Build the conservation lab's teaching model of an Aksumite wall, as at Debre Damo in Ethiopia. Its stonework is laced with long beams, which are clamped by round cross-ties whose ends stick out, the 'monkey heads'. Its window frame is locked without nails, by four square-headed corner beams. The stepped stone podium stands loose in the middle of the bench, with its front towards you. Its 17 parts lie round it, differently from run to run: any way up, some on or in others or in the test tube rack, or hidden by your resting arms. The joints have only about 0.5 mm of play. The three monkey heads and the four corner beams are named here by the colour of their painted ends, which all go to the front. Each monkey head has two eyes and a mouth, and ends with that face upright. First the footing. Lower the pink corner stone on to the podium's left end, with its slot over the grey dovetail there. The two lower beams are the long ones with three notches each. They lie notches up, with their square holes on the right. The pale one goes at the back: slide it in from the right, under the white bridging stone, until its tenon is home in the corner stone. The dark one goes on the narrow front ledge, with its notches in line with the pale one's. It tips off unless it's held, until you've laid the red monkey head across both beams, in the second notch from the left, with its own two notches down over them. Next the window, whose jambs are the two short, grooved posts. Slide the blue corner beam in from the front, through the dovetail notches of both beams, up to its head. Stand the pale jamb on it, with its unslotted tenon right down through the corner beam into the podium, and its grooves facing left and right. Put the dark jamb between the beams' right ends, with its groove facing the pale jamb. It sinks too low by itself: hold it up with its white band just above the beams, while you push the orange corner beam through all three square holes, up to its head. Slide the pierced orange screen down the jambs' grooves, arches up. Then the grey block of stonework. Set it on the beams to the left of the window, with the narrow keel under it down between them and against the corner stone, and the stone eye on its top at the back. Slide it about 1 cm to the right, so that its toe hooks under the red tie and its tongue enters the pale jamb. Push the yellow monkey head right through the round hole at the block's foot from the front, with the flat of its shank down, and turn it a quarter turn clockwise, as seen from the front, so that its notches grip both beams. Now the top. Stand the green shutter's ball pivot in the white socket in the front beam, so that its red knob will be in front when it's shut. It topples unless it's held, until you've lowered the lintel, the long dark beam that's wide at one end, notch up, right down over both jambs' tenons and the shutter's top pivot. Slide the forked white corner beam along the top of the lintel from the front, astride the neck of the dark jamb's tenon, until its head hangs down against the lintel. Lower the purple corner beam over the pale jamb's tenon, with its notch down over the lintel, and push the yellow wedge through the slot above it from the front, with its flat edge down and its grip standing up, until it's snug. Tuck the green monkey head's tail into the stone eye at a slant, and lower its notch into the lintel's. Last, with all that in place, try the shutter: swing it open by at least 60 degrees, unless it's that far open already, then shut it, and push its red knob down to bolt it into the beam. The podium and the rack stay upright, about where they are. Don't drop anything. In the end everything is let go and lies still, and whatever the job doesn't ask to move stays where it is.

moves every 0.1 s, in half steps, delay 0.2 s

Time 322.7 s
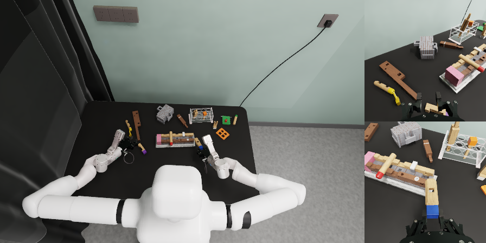C557 R537795393470560574592497539022e626731315 L437790405546543578586500449028e372720295

R443498476504508505490e463552534
R445506479502510506490
R442510485505518503490
R420516476507518505490
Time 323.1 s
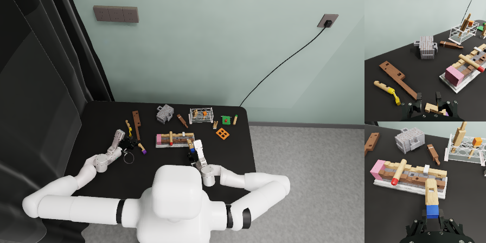C557 R526795389477558578595498530022e618741324 L437790405546543578586500449028e372720295

R430534482505516503490
R437550488504512505490e419658416
R457560488499516506490
R473546488497512502490
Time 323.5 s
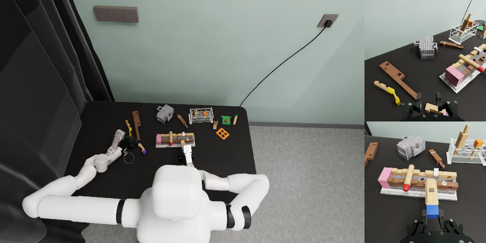C557 R512799387486551585599498517022e601761326 L437790405546543578586500449028e372720295

R479532499498508501490e459544464
R483528508501506502490
R482528506501504502490
R485522507501504502490e472526471
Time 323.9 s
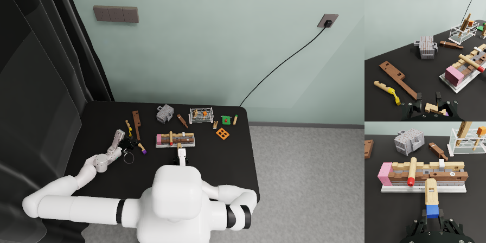C557 R507808387491551586599500510022e592776315 L437790405546543578586500449028e372720295

R487518506e472530461
R494516502498504501490
R499506508
R500500513
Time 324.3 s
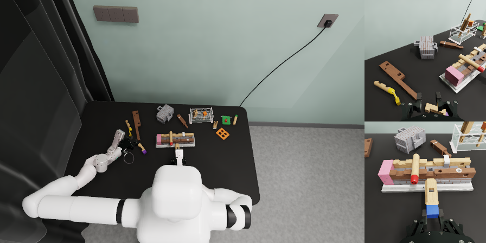C557 R504811388492550586600500509022e587780311 L437790405546543578586500449028e372720295

R501498517e483516472
R499496518e480520465
R501504507
R502502503
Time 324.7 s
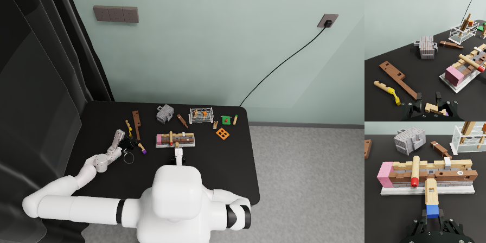C557 R504811390493550586600500509022e585782309 L437790405546543578586500449028e372720295

hold
hold
R502498503
R502498503
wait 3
R500498503500500500509
R502498506
R502498509
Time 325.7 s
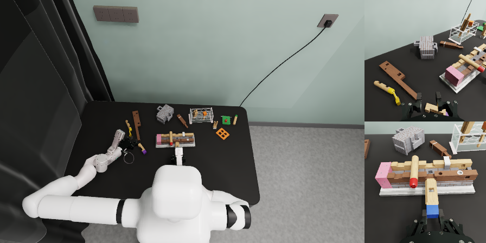C557 R504811391493550586600500508022e584783306 L437790405546543578586500449028e372720295

R500498510e481512476
R499500511e476516470
R499506508
R500502510
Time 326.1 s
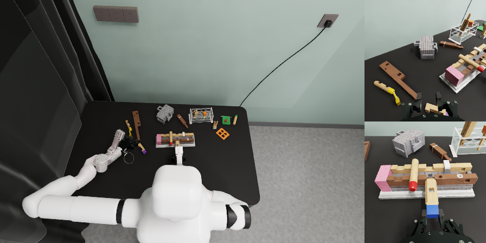C557 R504811393493550586600500508022e583784305 L437790405546543578586500449028e372720295

R499500511
R498500507e484508487
Re485508484
hold
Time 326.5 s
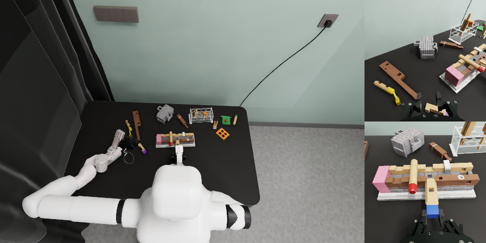C557 R504811395493550586600500508022e581785303 L437790405546543578586500449028e372720295

hold
hold
hold
R499500508
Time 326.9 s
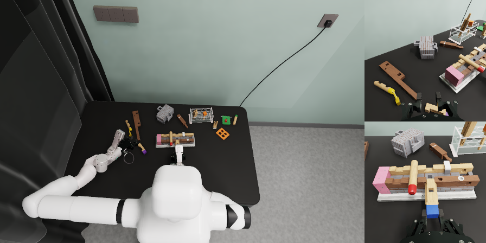C557 R504811395493550586600500508022e580785301 L437790405546543578586500449028e372720295

R498500517
R499500524
R499498524e479506496
R499498524e475508491
R499502518
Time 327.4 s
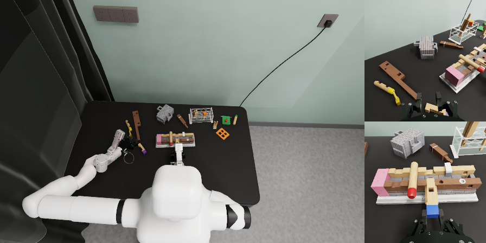C557 R504811399493550586600500508022e578786302 L437790405546543578586500449028e372720295

R500500513
R500500510
R499498511
R498498514e483504498
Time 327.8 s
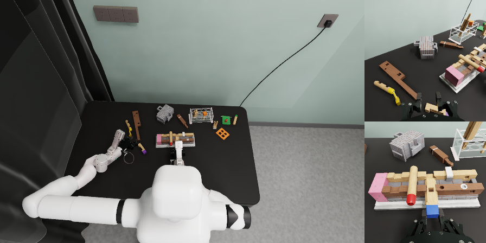C557 R504811401493550586600500508022e576786302 L437790405546543578586500449028e372720295

R498498514e482504496
R499500511
R499500511
R501500507
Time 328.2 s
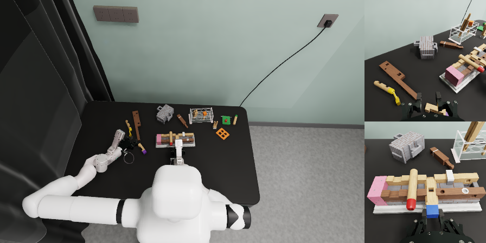C557 R503811404493550586600501508022e574787302 L437790405546543578586500449028e372720295

R501498504
hold
hold
R499498506499502498500
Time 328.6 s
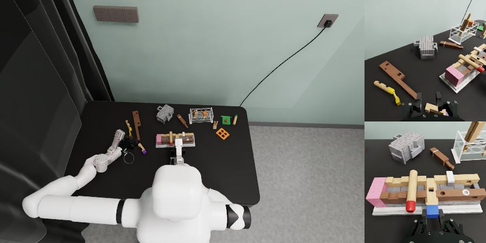C557 R503811404493550586600500508022e573787302 L437790405546543578586500449028e372720295

R499498508
R499498511
R499498511497500500500
R499498511
R499498511
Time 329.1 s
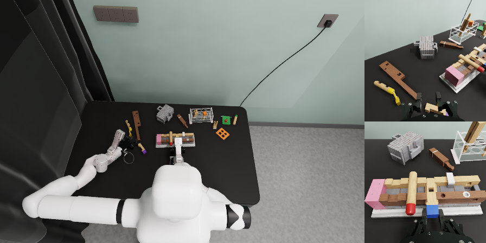C557 R503811406494551586600500507022e572787303 L437790405546543578586500449028e372720295

R499498508
R500498503
hold
hold
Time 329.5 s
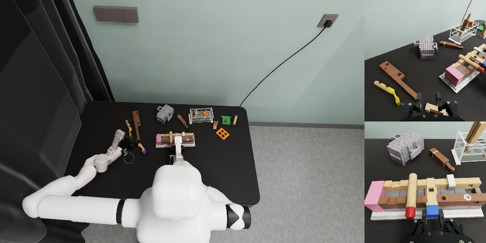C557 R503811407494552585600500507022e571787304 L437790405546543578586500449028e372720295

R500498503498500501514
R500498503498500501511
R498498501500500500507
hold
hold
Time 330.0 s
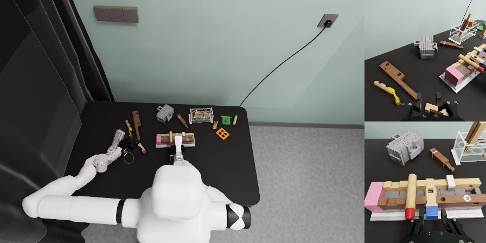C557 R503811408494553585600500507033e571787305 L437790405546543578586500449028e372720295

hold
R500492487
R502484473
R501482466
R503484465
R501492479
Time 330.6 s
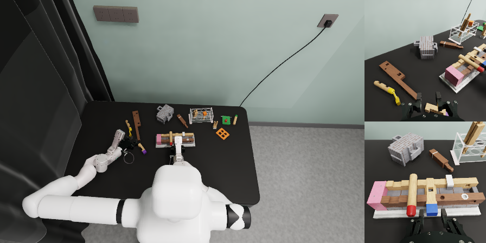C557 R503808404494552585600500507033e572787303 L437790405546543578586500449028e372720295

R499498493e497504487
Re495502491
hold
hold
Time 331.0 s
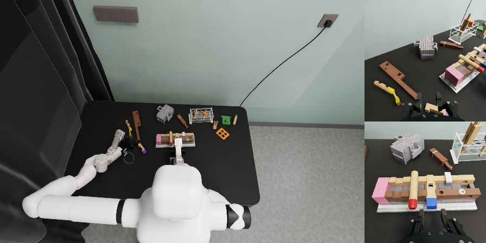C557 R503807401494553585600500507033e572787301 L437790405546543578586500449028e372720295

hold
R520478532500494500500
R540456563498488501500
R553446578502490499500
R544456569502492499500
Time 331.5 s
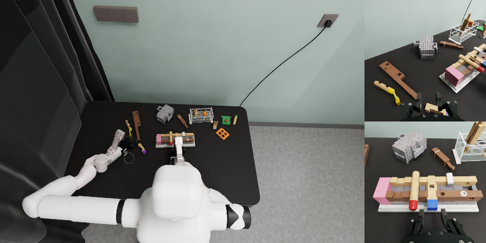C557 R505806404490554583599500511033e573787302 L437790405546543578586500449028e372720295

R538466561502492499500
R540472563502492499500
R544474565500492497500
R544476565500492497500
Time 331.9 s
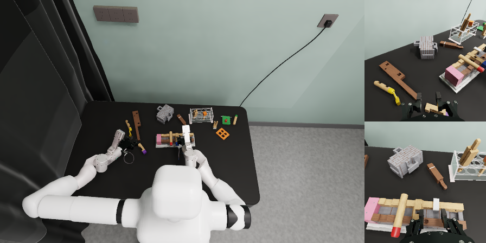C557 R513797419483554582598501520033e581782312 L437790405546543578586500449028e372720295

R544476565502492499500
R544480565499490498500
R545480564499492498500
R546480565500492497500
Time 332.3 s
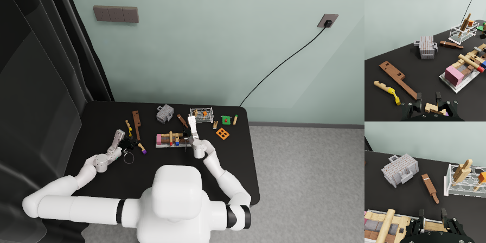C557 R520793431476555580596500528033e587776320 L437790405546543578586500449028e372720295

R544484565499490498500
R543486561500492497500
R529490541
R522498531499496498500
